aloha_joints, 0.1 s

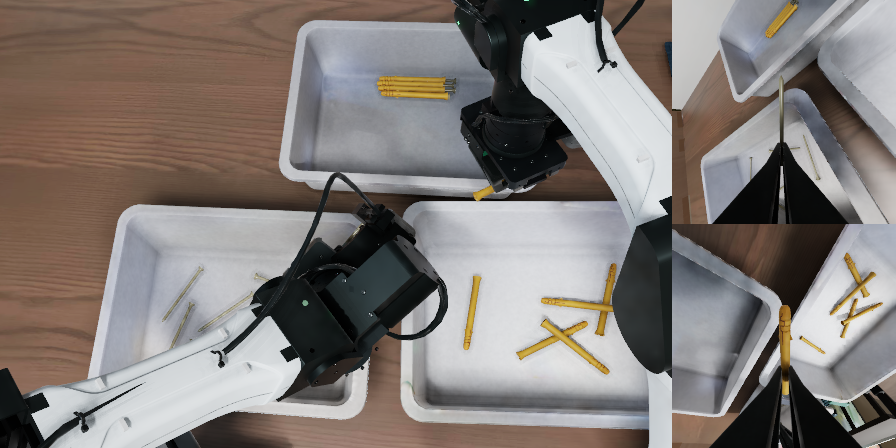R joints 25 122 111 -85 -5 84, 346 -75 147, -13 3 -99, -86 -50 9, 7. L joints -51 77 40 -31 -37 -5, 252 103 127, 66 14 -74, -41 -75 -51, 2. Camera -5 10 873, 37 12 -92, 8 -99 -10
[-0.899, 1.338, 0.704, -0.540, -0.641, -0.084, 0.03, 0.441, 2.124, 1.937, -1.485, -0.087, 1.470, 0.07]

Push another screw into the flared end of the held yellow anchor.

[-0.993, 1.424, 0.780, -0.545, -0.839, 0.006, 0.00, 0.442, 2.128, 1.953, -1.491, -0.080, 1.469, 0.00]
